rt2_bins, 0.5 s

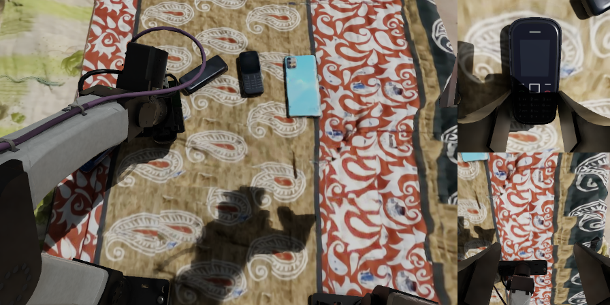R 277 -282 295, 45 -2 -89, -1 -100 2, 87. L 342 185 21, 48 7 -87, 17 -99 1, 51. Camera 57 -2 646, 35 6 -94, 8 -100 -4

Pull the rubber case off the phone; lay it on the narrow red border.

0 128 128 128 128 128 128 0 128 128 124 128 128 128 222
